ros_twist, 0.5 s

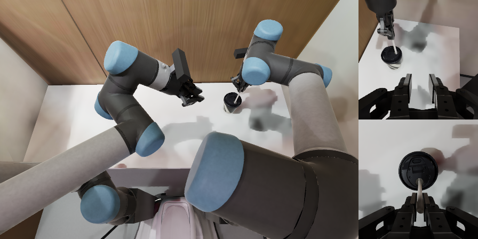R 465 -289 217, 0 0 -100, 18 -98 0, 9. L 331 -81 367, 12 -70 -70, -99 -17 0, 24. Camera -14 -31 869, 45 2 -89, 0 -100 -2

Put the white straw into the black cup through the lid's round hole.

right_twist: {linear: {x: 0.000, y: 0.000, z: -0.010}, angular: {x: 0.00, y: 0.00, z: 0.00}}
right_gripper: {position: 0.009}
left_twist: {linear: {x: 0.000, y: 0.000, z: 0.000}, angular: {x: 0.00, y: 0.00, z: 0.00}}
left_gripper: {position: 0.024}
